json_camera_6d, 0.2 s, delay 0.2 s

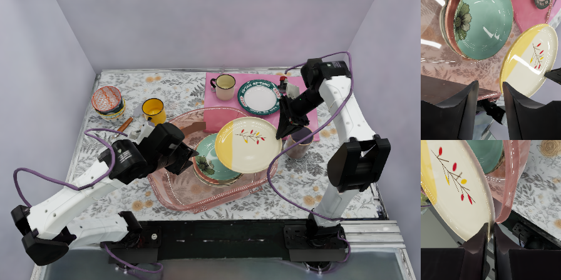R 217 -20 860, -55 48 69, 82 13 56, 4. L -58 48 797, 31 -11 94, 53 -80 -27, 31. Camera 958, -2 -51 -86
{"right": {"position": [0.217, -0.020, 0.860], "rotation": [-0.176, -0.867, 0.465, 0.819, 0.133, 0.559], "gripper": 0.004}, "left": {"position": [-0.058, 0.048, 0.797], "rotation": [-0.788, -0.586, 0.186, 0.533, -0.802, -0.270], "gripper": 0.031}}

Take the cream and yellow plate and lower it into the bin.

{"right": {"position": [0.165, -0.040, 0.886], "rotation": [-0.174, -0.901, 0.398, 0.745, 0.144, 0.651], "gripper": 0.000}, "left": {"position": [-0.058, 0.048, 0.797], "rotation": [-0.788, -0.586, 0.186, 0.533, -0.802, -0.270], "gripper": 0.032}}
